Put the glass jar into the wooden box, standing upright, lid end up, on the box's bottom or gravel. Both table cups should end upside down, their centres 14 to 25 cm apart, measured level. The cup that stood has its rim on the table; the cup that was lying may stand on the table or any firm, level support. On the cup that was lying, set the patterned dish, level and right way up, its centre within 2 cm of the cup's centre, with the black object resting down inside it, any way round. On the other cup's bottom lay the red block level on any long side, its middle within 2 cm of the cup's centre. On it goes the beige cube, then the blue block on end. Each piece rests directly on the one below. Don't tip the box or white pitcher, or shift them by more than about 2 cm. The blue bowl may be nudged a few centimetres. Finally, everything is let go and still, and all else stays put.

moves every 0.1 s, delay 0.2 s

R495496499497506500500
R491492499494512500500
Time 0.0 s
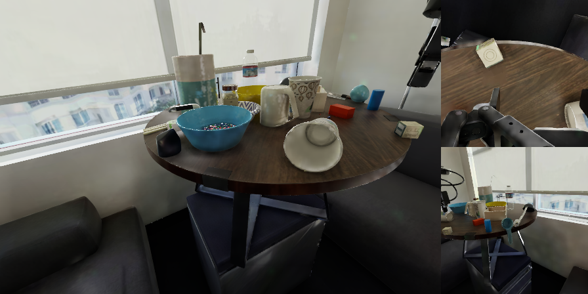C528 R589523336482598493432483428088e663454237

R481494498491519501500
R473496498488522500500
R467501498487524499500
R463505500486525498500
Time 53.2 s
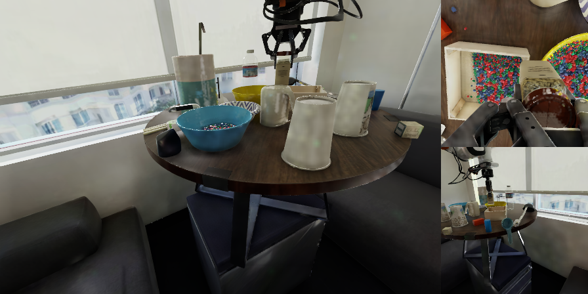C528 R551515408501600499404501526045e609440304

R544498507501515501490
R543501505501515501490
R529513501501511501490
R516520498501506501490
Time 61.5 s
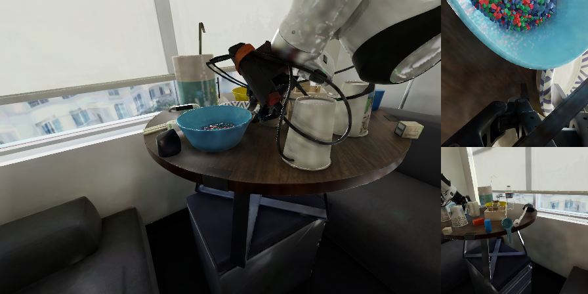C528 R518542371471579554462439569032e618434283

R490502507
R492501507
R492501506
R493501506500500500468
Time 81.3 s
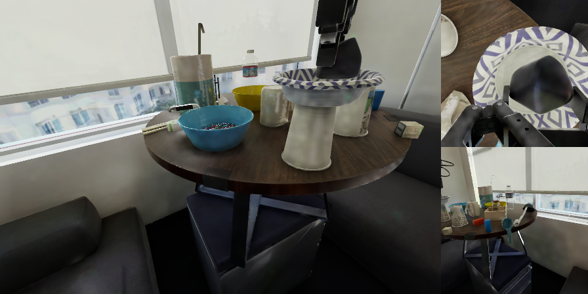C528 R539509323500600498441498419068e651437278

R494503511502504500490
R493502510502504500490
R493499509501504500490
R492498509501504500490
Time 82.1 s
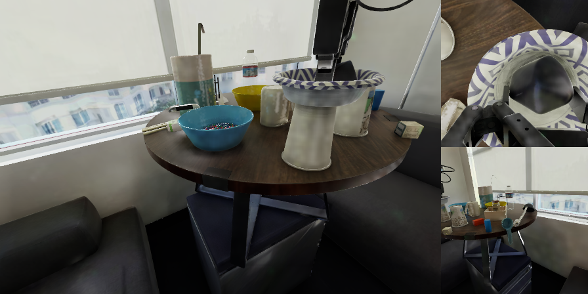C528 R540515323500600499441499420068e651437277

R493493509501504500490
R493493509501504500490
R493493508501503499490
R493494507
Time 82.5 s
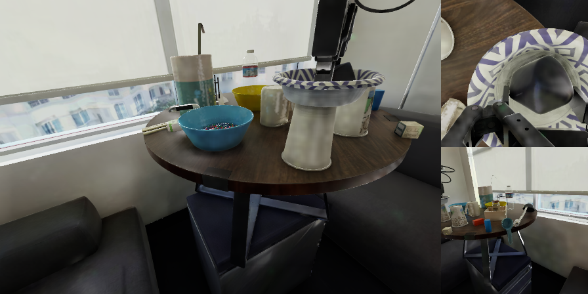C528 R540516323500600499440499420068e650437277

R493495505
R496497503
hold
hold
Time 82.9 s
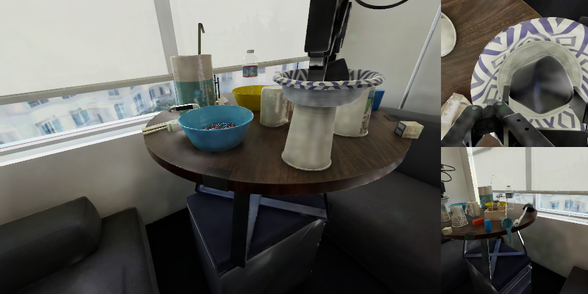C528 R538514325499600500438500421068e649436277

R503499498
R504499498
R503499498
R502499498
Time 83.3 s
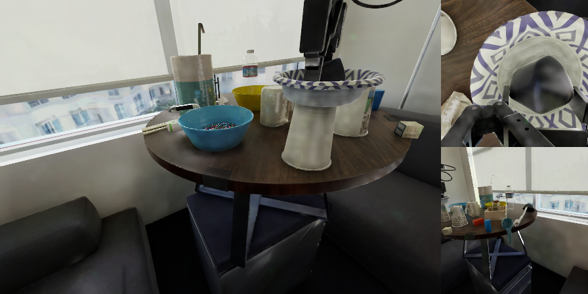C528 R537514326501600500438500422068e647436277

R502500499
R501499499
R501499499
hold
R501499499500500501514
R501499499500500501513
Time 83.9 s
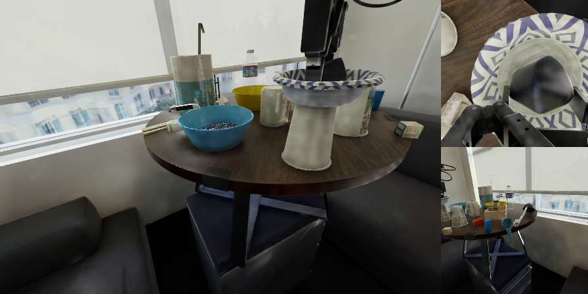C528 R538514326501600500438500422068e647436277

R501488499500500501513
R501478499500500500507
R502466500
R501457502
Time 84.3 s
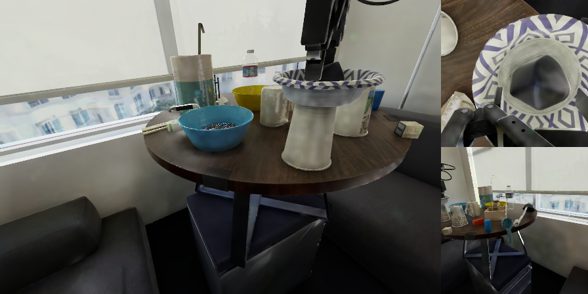C528 R538512326500600500438500422081e648436277

R507461511
R513468520499501500500
R520484530500506501500
R525496538500511501500
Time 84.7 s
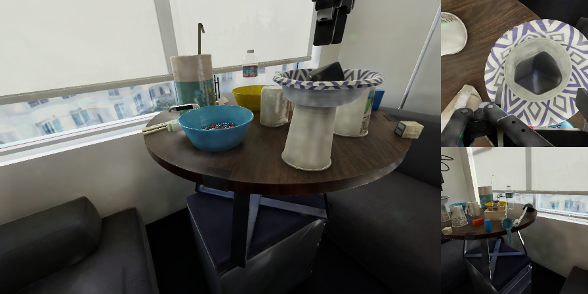C528 R540501326500600500437500422081e650437276

R528507541500514500500
R530514540501516500500
R530520537501518500477
R529524535501518500477
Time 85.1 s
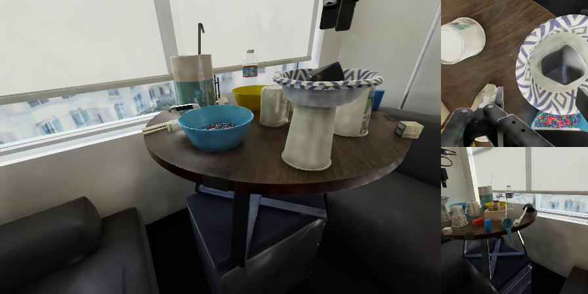C528 R547498336499600500429499429081e651437275

R527526535501518501480
R526527536502518501490
R525528536502518501500
R525529535502518501500
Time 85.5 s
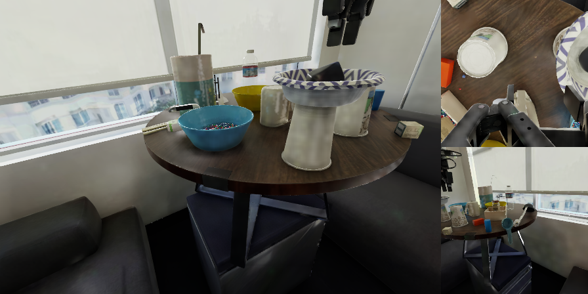C528 R556502346500600499418499443059e652438274

R524529535502517501500
R524530535502516500500
R524531536501514500500
R524532537501512499500
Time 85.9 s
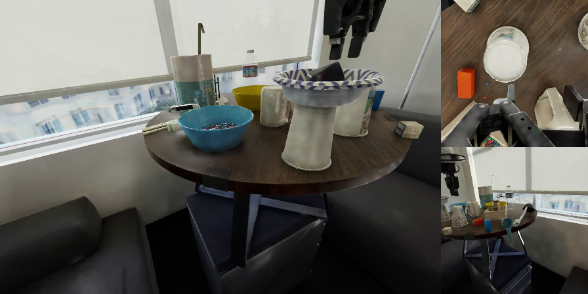C528 R565509355500600499409499459058e652438273

R524532538501508499500
R524533538502505499500
R524533537e486496507
R525533536e486496508
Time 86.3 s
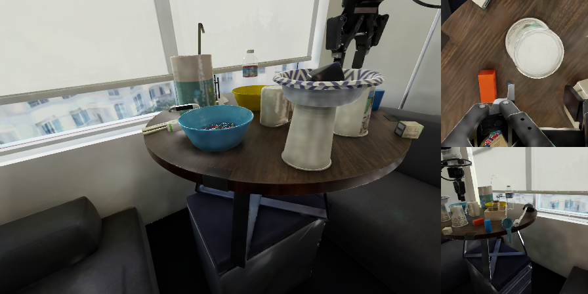C528 R573516364500600498404499470058e651437273

R518526528
R516525526
R514523523
R514523523502498500500
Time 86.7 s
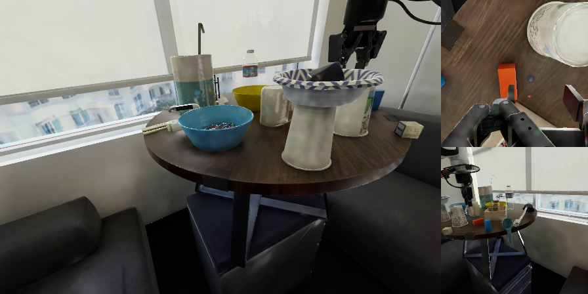C528 R580522372500600498404499473058e649436275

R512520520
R510520517
R507519514502497499500
R506519512502497499500
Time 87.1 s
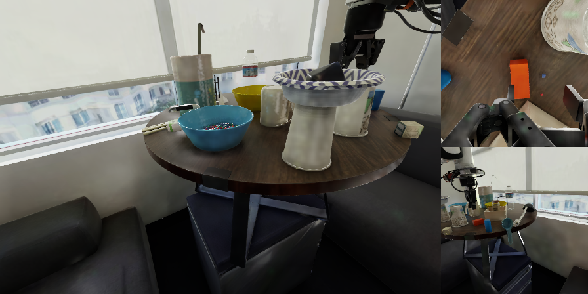C528 R584527376499600498404499473058e647436277

R505519511502498499500
R505519511
R505518511
R506518511
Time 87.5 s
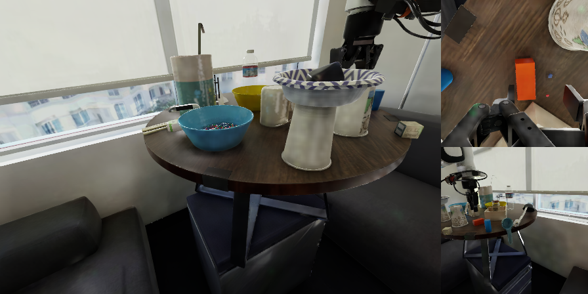C528 R585529377500600498404499473058e647436277

R505515511502498500500
R504513510502497500500
R503511508502497500500
R502509507
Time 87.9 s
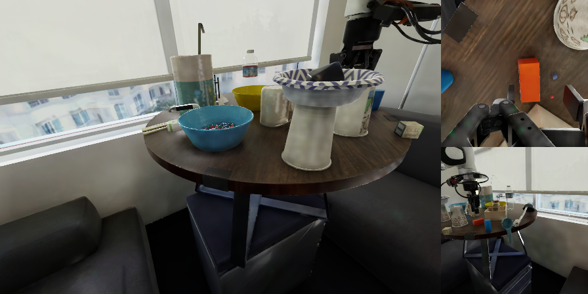C528 R586532378500600498404499473058e646436278

R502509507
R502508507
R502508506
R501506504
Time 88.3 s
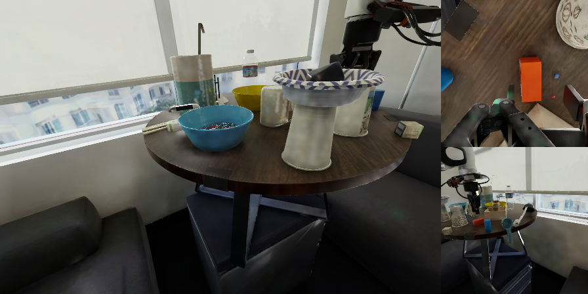C528 R587532379500600499404499472058e646436278

R500503502
hold
hold
hold
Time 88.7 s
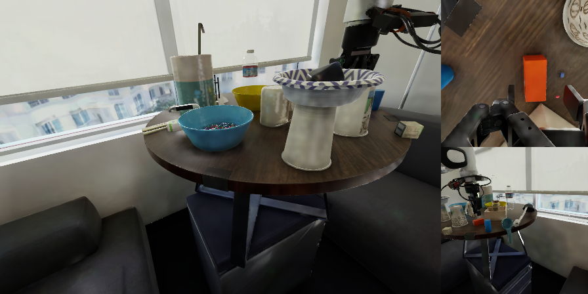C528 R587535380500600500404500471058e645435279

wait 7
R499510500500496500500
R499522500500492500500
R499529500500492500500
R501533500499495500500
R501528500
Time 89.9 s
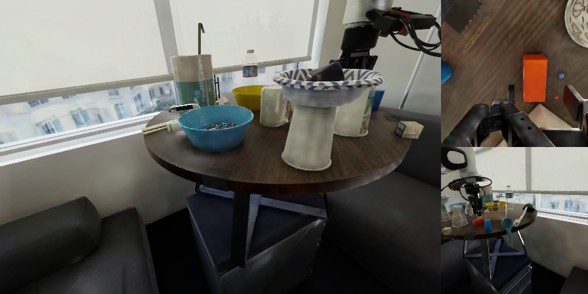C528 R587536380500600500406500467058e645435280

R501522500
R500516500
R499512500
R499509500
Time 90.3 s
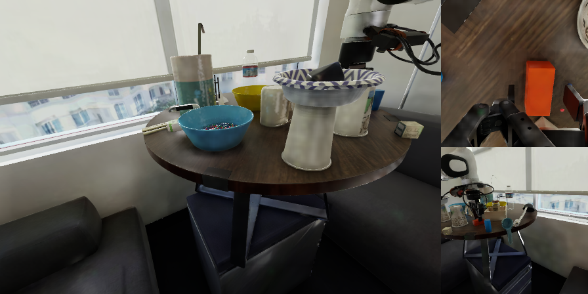C528 R587543380500600500407500464058e643435282

R499507500
R500506500
R500506500
R500506499500500500460
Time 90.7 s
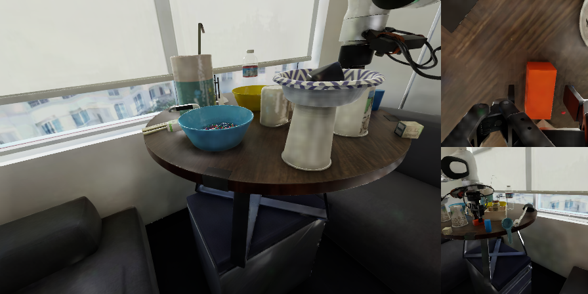C528 R587545380500600500407500464058e642435282

R499504499500500500460
R499502499500500500460
R499501500500500500460
R499500500500500500464
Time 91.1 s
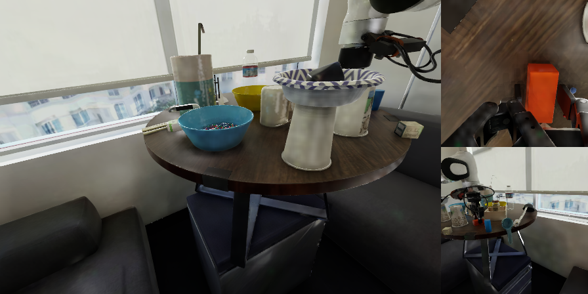C528 R587546380500600500407500464041e642435283

R500500500500500500472
R500489500500500500472
R500479500500500500472
R501465497
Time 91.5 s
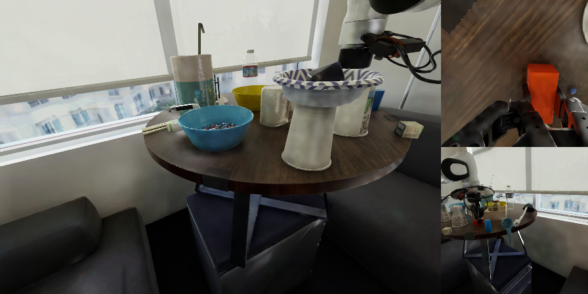C528 R587546380500600500407500464029e642435283

R502453494
R504446488
R506443484
R507445480
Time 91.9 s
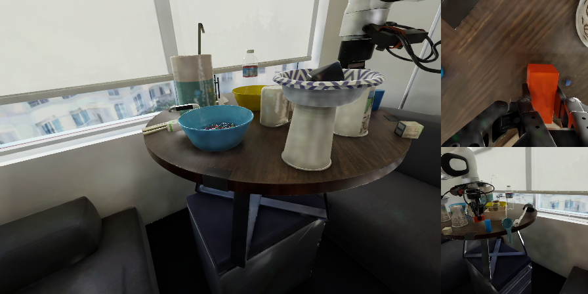C528 R587540381500600500407500463029e644435281

R508447477
R507450473
R505452471500503498490
R501455468500503498490
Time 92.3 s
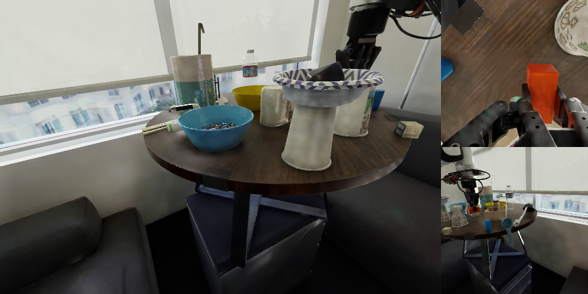C528 R586526376498600500408498462029e650437276

R498458466500503498490
R492465463500503498490
R486470461500503498490
R481480462500503499490
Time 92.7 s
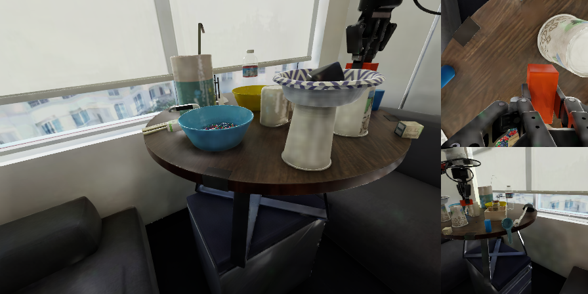C528 R585515368499600500408499462029e655439270

R479488464
R482494469
R488503475498502499490e499501492
R494508481498502499490e499501493
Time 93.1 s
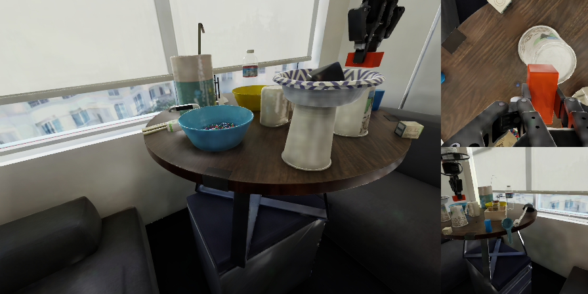C528 R578510360499600501408500462029e657440267

R498510486498503499490
R499510490499503499490
R498509492500503500490
R498506494500503500490
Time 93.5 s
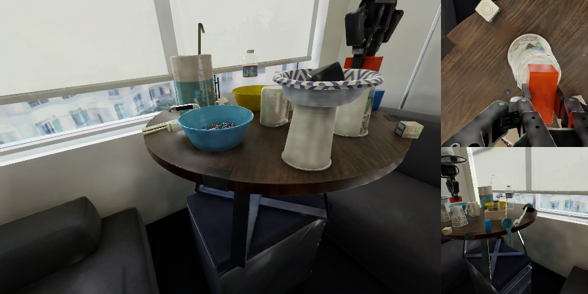C528 R575513355500600500408500461029e657440267

R499505495500503500490
R499506496500503500490
R499507497501503500490
R499506497501503500490
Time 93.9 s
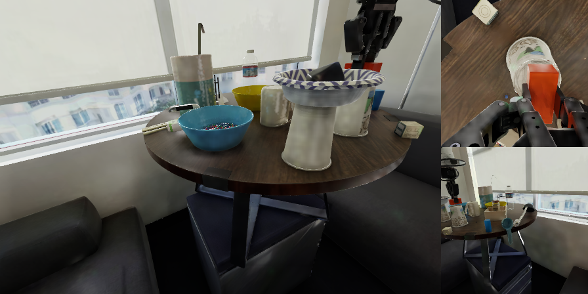C528 R575515354500600499408500461029e657440267

R500504497501503500490
R501501498500503500490
R501499498500503500490
R501498498500503500490
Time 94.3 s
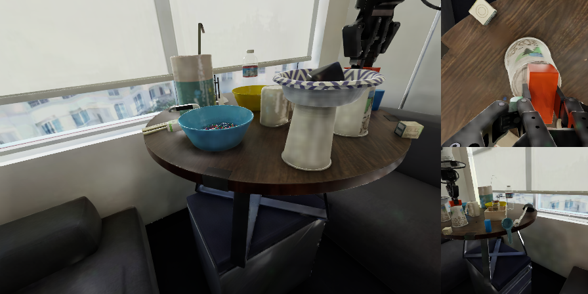C528 R574517354500600499408500461029e657440267

R501498498500503500490
R501498498500503500490
R501498498
R501499499
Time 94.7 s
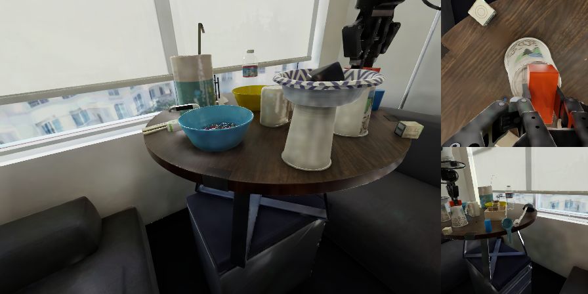C528 R574517354500600499407500462029e657440267

hold
hold
hold
hold
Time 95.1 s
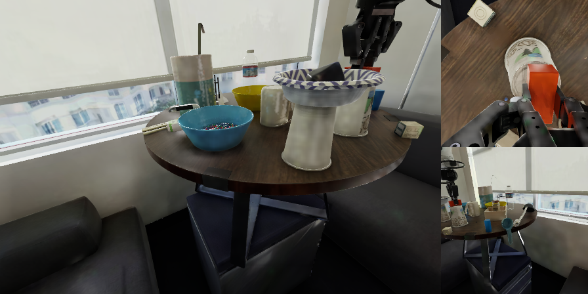C528 R574517354500600500407500464029e656440266

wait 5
R501499499500500500530
R501499499500500500530
R501488499500500500530
R501478499500500500522
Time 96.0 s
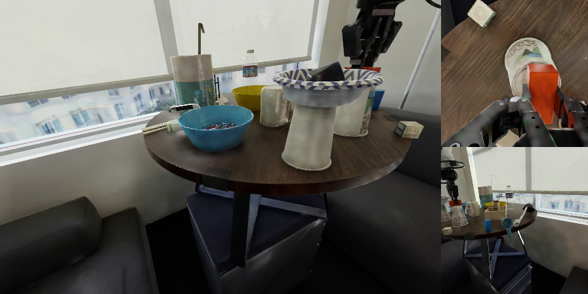C528 R575517354500600499407500464033e656440266

R506469493500500500513
R510463489
R519469482500505500500
R526477477500510500500
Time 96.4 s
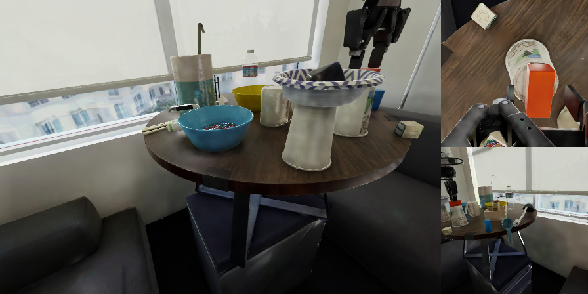C528 R576512353500600499407500464059e658441264

R531490474500516500500
R534501473500520501500
R535513474500523501500
R535520476500524501500
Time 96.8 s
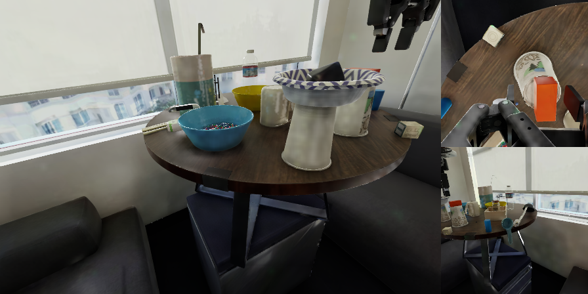C528 R582506346500600499404500473059e663445258

R533527482501525500500
R531532486501526500500
R526537493501525500500
R522540500502524500500
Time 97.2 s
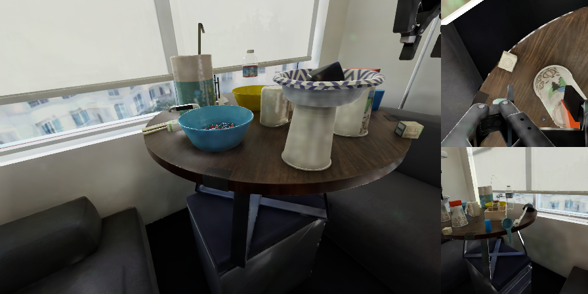C528 R592511340500600498400500497059e667451247

R513530504502517501500
R509528508503514500500
R506525510503512500500
R505524511503511500500
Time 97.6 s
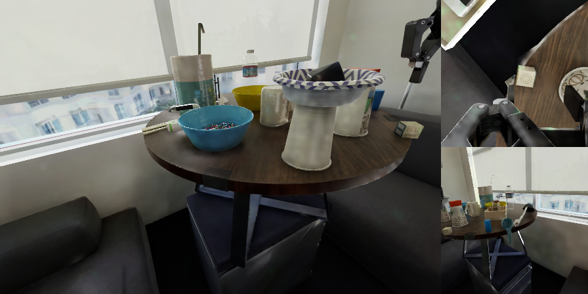C528 R599522338500600497402500521059e666454240

R505519510502508499500
R504517510502505499500
R503515510502503499500
R502514511
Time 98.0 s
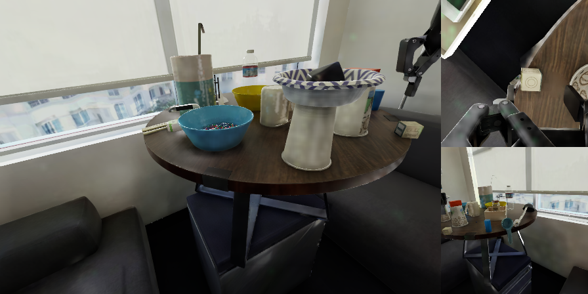C528 R600527339499600498404500529059e664454238

R503514511
R503513511
R504513511
R504513512
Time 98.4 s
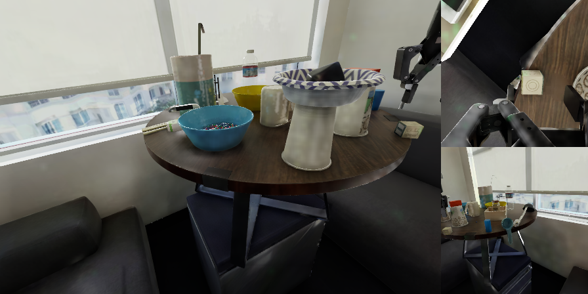C528 R600531339499600498405499531059e664454238

R504510512
R503507511
R503505511
R503503511
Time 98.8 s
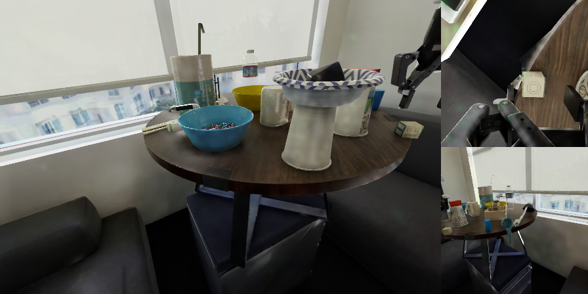C528 R600533339499600498405499532059e663454238

R503503510
R503503510
R503503508
R501502506
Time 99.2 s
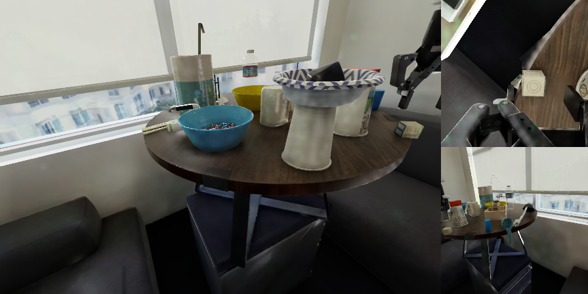C528 R601533340499600499405500531059e663454238

R500501503
hold
R499498500
R499497500
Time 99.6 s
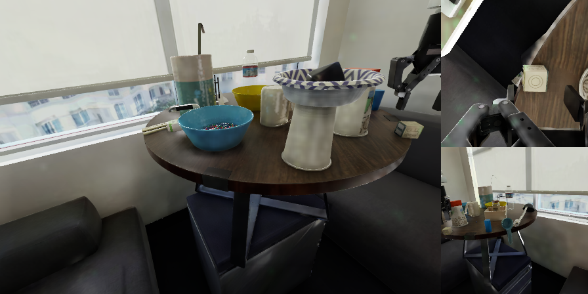C528 R601535342500600500405500532059e663453239

R499497500
R499497500
R499497500
R499498499
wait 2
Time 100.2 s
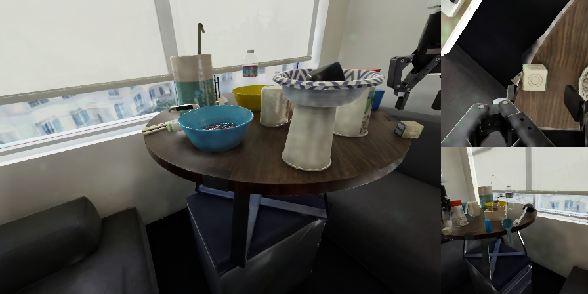C528 R601534342500600500405500532059e662452240

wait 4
R502512498
R503523498500498500500
R503531498
R501534499
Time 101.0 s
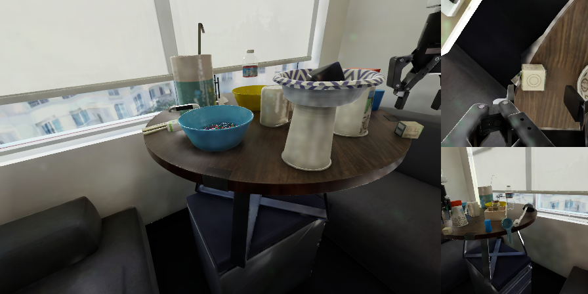C528 R601535342500600500405500531059e663452240

R500530500
R499524501
R499518502
R500514503
